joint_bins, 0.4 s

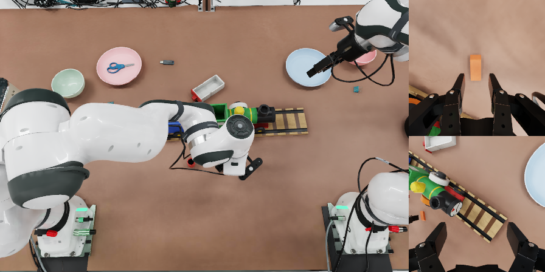R joints -11 -13 19 -140 39 124 -47, 444 -362 242, -1 45 -89, 52 -76 -39, 83. L joints -73 30 -1 -111 0 141 65, 173 -72 56, 0 0 -100, -65 76 0, 39. Camera -94 16 1035, 36 1 -93, -1 -100 -1

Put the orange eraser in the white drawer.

128 128 128 128 128 128 128 242 128 129 128 128 128 128 128 112
